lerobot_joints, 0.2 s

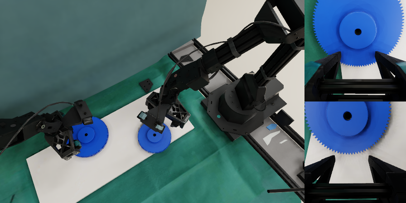R joints -26 -3 49 10 38 -56, 97 -211 35, -5 14 -99, 92 39 0, 56. L joints 30 17 18 -7 47 34, 193 95 44, 0 -15 -99, -100 0 0, 56. Camera -116 -33 699, 40 -24 -88, -52 -86 0
{"right_j1.pos": -25.8, "right_j2.pos": -2.6, "right_j3.pos": 49.3, "right_j4.pos": 10.3, "right_j5.pos": 37.7, "right_j6.pos": -56.4, "right_grip.pos": 100, "left_j1.pos": 29.7, "left_j2.pos": 17.0, "left_j3.pos": 18.2, "left_j4.pos": -6.6, "left_j5.pos": 46.7, "left_j6.pos": 33.7, "left_grip.pos": 100}

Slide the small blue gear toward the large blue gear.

{"right_j1.pos": -25.4, "right_j2.pos": -3.3, "right_j3.pos": 49.4, "right_j4.pos": 9.8, "right_j5.pos": 38.2, "right_j6.pos": -55.6, "right_grip.pos": 100, "left_j1.pos": 30.0, "left_j2.pos": 16.7, "left_j3.pos": 18.5, "left_j4.pos": -6.7, "left_j5.pos": 46.8, "left_j6.pos": 34.3, "left_grip.pos": 100}
